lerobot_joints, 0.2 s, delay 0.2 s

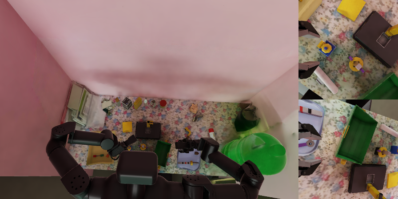R joints -26 -80 69 -119 -8 16 37, 276 -260 96, 5 42 -91, 99 11 11, 47. L joints -73 49 -118 -126 103 40 46, 229 127 90, 12 -15 -98, -78 -63 0, 55. Camera 65 -43 1399, 40 2 -92, 6 -100 1
{"right_j1.pos": -25.7, "right_j2.pos": -79.7, "right_j3.pos": 69.3, "right_j4.pos": -119.2, "right_j5.pos": -7.7, "right_j6.pos": 15.7, "right_j7.pos": 37.1, "right_grip.pos": 44, "left_j1.pos": -72.8, "left_j2.pos": 49.4, "left_j3.pos": -117.9, "left_j4.pos": -126.3, "left_j5.pos": 102.5, "left_j6.pos": 39.7, "left_j7.pos": 46.4, "left_grip.pos": 52}

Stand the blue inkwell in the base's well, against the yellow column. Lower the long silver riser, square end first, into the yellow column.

{"right_j1.pos": -22.6, "right_j2.pos": -87.5, "right_j3.pos": 71.5, "right_j4.pos": -123.8, "right_j5.pos": -6.0, "right_j6.pos": 16.0, "right_j7.pos": 33.7, "right_grip.pos": 45, "left_j1.pos": -69.3, "left_j2.pos": 50.8, "left_j3.pos": -116.8, "left_j4.pos": -126.9, "left_j5.pos": 107.4, "left_j6.pos": 32.7, "left_j7.pos": 52.9, "left_grip.pos": 53}
